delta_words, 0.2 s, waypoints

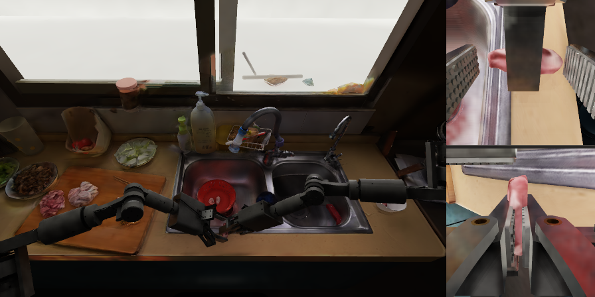R 8 708 285, -71 71 1, 71 71 -1, 4. L 6 697 286, 71 71 0, 0 0 -100, 63. Base. Camera 938, 0 73 68, 100 -1 0

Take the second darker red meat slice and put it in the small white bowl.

R right 15 up 10 near 5 tipaway 0 close 4 L left 10 up 15 tipnear 1 open 2 B500500500
